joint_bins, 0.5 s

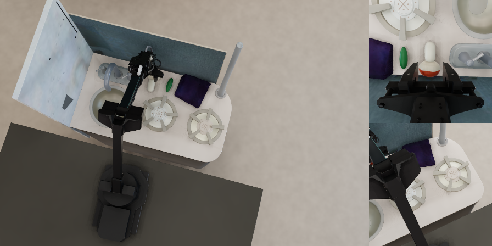R joints 0 38 -2 0 56 2, 389 3 100, -5 0 -100, 3 100 0, 40. Camera 39 -179 1296, 17 3 -98, 19 -98 1

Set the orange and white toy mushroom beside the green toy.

128 127 127 128 129 128 184
